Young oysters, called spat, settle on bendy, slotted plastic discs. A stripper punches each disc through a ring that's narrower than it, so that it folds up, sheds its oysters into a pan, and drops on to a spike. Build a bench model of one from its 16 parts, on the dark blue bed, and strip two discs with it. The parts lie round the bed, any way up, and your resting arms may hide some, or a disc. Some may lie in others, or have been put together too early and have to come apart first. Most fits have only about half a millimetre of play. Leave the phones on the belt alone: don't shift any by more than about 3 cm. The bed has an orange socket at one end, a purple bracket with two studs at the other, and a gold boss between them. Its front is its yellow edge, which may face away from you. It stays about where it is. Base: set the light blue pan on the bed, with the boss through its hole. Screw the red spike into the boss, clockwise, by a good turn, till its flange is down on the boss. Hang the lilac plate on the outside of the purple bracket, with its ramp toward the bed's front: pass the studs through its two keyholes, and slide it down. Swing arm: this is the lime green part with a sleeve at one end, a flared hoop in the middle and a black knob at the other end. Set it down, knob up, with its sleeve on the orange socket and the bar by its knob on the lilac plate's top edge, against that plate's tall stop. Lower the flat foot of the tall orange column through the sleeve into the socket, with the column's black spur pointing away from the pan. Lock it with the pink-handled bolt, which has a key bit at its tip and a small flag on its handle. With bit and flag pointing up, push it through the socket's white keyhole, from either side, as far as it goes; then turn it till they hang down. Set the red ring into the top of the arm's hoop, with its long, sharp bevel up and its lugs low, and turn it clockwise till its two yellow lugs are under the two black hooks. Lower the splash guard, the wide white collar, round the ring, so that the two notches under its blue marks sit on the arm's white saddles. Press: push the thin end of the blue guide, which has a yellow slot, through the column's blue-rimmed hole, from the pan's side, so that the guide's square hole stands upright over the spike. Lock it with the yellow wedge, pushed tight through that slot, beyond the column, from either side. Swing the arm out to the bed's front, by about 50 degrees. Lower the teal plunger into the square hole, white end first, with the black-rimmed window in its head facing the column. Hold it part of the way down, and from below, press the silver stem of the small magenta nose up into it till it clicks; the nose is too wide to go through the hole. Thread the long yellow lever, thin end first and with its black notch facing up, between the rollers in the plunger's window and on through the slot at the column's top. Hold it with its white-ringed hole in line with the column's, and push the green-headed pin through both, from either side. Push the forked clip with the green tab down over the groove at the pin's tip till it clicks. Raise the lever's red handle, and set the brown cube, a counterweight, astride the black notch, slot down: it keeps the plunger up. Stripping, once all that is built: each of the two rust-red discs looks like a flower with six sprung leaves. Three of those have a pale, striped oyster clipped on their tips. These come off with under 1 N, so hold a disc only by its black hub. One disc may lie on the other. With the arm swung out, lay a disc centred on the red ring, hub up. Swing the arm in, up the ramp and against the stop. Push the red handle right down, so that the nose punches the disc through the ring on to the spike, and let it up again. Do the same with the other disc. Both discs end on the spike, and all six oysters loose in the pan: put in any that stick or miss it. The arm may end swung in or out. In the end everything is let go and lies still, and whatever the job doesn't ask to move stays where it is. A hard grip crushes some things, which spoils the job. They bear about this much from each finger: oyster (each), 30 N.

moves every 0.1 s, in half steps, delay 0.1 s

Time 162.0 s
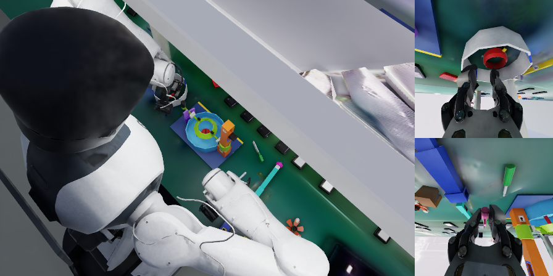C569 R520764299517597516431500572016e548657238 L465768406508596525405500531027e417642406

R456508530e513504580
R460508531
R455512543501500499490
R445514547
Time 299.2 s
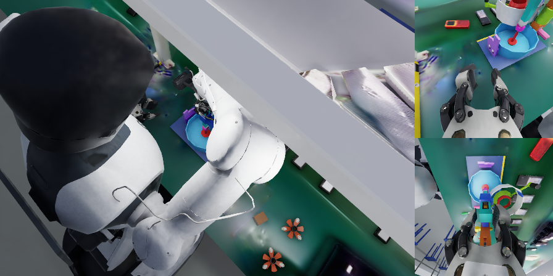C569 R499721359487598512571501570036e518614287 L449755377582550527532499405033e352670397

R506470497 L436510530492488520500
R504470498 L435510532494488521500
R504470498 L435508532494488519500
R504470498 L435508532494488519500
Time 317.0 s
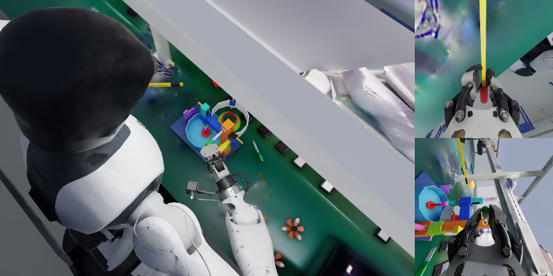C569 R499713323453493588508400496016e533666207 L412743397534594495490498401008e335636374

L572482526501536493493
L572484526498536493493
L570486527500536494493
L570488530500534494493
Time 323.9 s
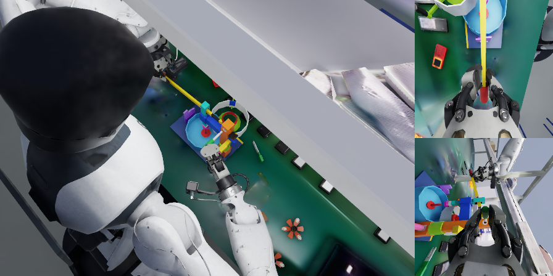C569 R499713323453493588508400496016e533666207 L467730392530590468428499430008e381632406

hold
hold
hold
hold
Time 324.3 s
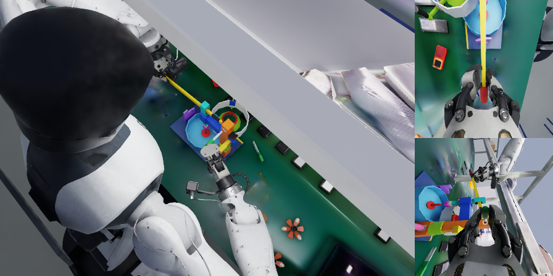C569 R499713323453493588508400496016e533666207 L467730392530590467428499431008e382631406

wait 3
L504498498
L505496494
L508496491
L510496490
L510498490
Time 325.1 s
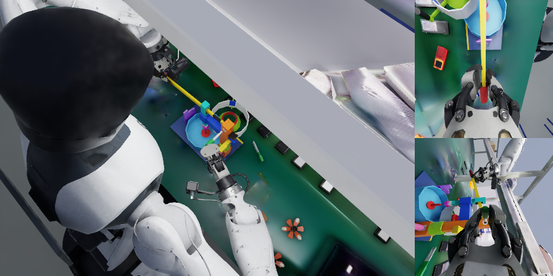C569 R499713323453493588508400496016e533666207 L469729391530590468428499430008e383631406

L504500493
L504500493
L505498491
L507498490
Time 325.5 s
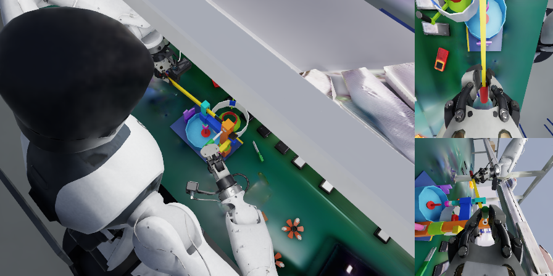C569 R499713323453493588508400496016e533666207 L470729390530590468428499431008e384630406

L507498490
L504500493
hold
hold
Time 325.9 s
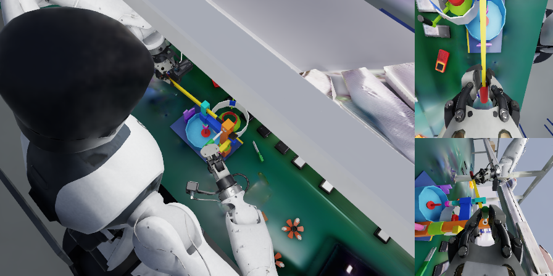C569 R499713323453493588508400496016e533666207 L471729389530590468428499431008e385629405

hold
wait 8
L510498490
L521494478
L526492475
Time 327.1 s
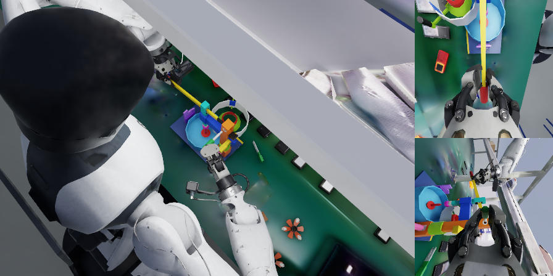C569 R499713323453493588508400496016e533666207 L473728386530590467428499430008e387629405

L526492475
L526492475
L526492475
L526494475
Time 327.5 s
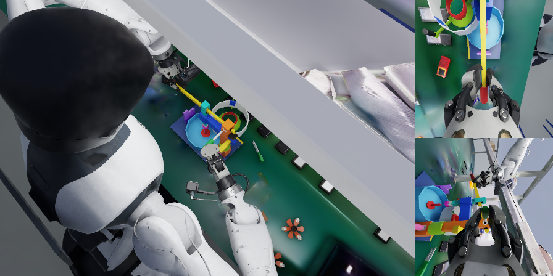C569 R499713323453493588508400496016e533666207 L478727381530590467428499430008e393626405

L525494474
L526492475
L526492475
L523494478
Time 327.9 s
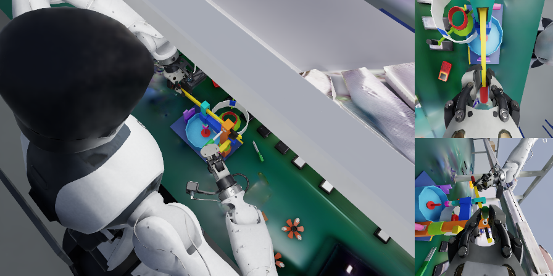C569 R499713323453493588508400496016e533666207 L483725376530590467428498430008e399625403

L521494481
L516496485
L510496493
L508498494
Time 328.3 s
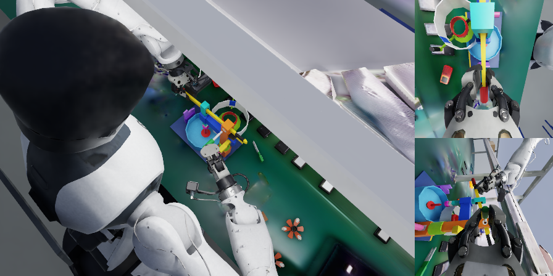C569 R499713323453493588508400496016e533666207 L486724372530590467428499431008e402624403

L510498495
L511496494
L508496494
L508498494
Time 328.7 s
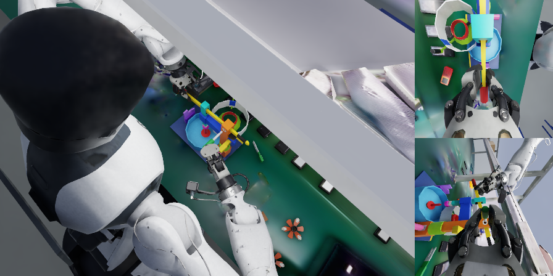C569 R499713323453493588508400496016e533666207 L488724371530590467428499431008e404623402

L508498494
L507498496
L506498500
hold
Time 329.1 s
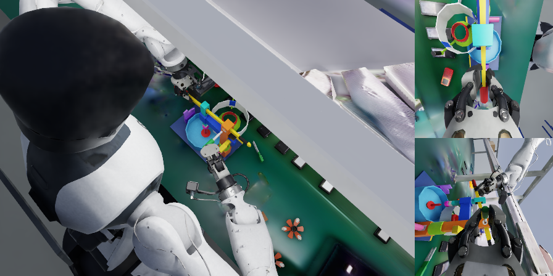C569 R499713323453493588508400496016e533666207 L489724370530590467428499431008e405623402

hold
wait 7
R503502503501504501490
R506502505502506504490
R506506505
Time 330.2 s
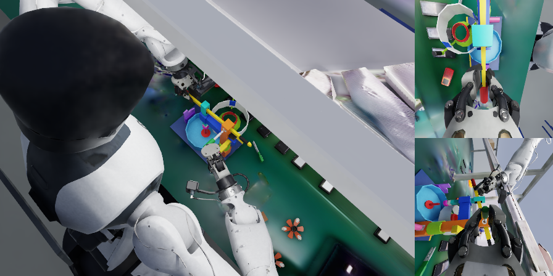C569 R500713324455491589509401494016e534666208 L489724370530590467428499431008e405623402

R507506507
R507504507e503504506
R507502507e500508500
R510500510
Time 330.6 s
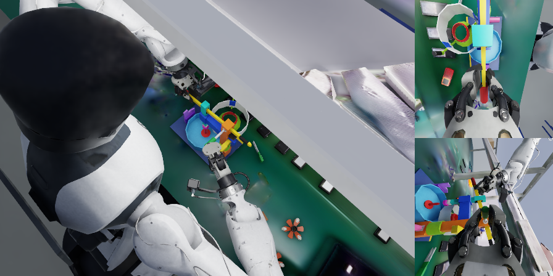C569 R502713325456491589509401495016e537665211 L489724370530590467428499431008e405623402

R509502508
R504502504
Re497504497
Re496506493
